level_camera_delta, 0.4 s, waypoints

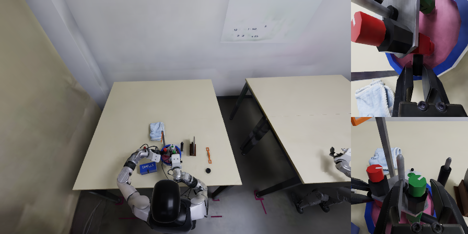R -23 905 400, -11 17 98, 99 1 12, 36. L -116 968 421, 72 63 29, -25 63 -74, 13. Camera 1072, -1 79 62, 100 2 0

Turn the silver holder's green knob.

R500498501500501500464 L500500500500500500487
